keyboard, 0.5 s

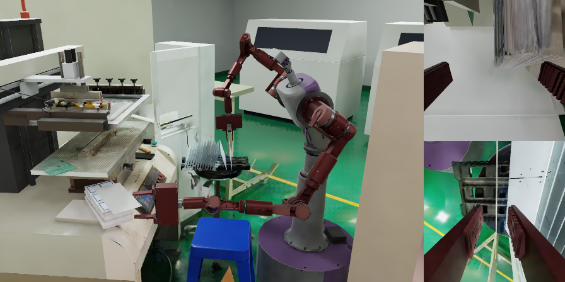R 114 797 2220, 6 100 0, -100 6 0, 26. L -288 726 1264, -100 0 -9, 0 100 0, 91. Camera 822, 0 34 94, 100 0 0

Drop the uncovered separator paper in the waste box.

L> f3 w1 x64
